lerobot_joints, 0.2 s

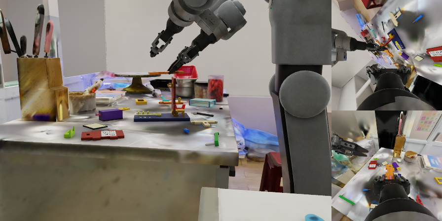R joints -148 -70 88 128 123 17 69, 427 36 181, 70 26 -67, 34 -94 0, 37. L joints 149 0 -91 -121 67 -21 -12, 439 141 261, 46 -78 -43, 46 62 -64, 98. Camera 256 1110 236, 17 -97 -18, -99 -17 0
{"right_j1.pos": -148.0, "right_j2.pos": -69.8, "right_j3.pos": 88.0, "right_j4.pos": 128.4, "right_j5.pos": 122.6, "right_j6.pos": 17.3, "right_j7.pos": 69.0, "right_grip.pos": 36, "left_j1.pos": 149.2, "left_j2.pos": -0.4, "left_j3.pos": -91.3, "left_j4.pos": -120.9, "left_j5.pos": 67.1, "left_j6.pos": -20.8, "left_j7.pos": -11.9, "left_grip.pos": 97}

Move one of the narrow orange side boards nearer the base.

{"right_j1.pos": -149.8, "right_j2.pos": -75.0, "right_j3.pos": 89.3, "right_j4.pos": 125.2, "right_j5.pos": 123.0, "right_j6.pos": 17.3, "right_j7.pos": 69.5, "right_grip.pos": 0, "left_j1.pos": 149.2, "left_j2.pos": -0.4, "left_j3.pos": -91.3, "left_j4.pos": -120.9, "left_j5.pos": 67.1, "left_j6.pos": -20.8, "left_j7.pos": -11.9, "left_grip.pos": 98}
